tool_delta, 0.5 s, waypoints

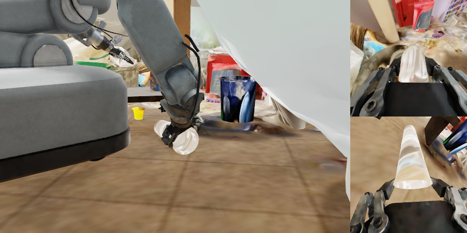R 28 316 1146, 5 67 74, 83 -44 34, 86. L -231 146 2027, 72 57 40, 49 -1 -87, 52. Camera 339, 0 21 98, 100 -1 0

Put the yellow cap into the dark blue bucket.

R499500500500501500515 L500500500500500500529
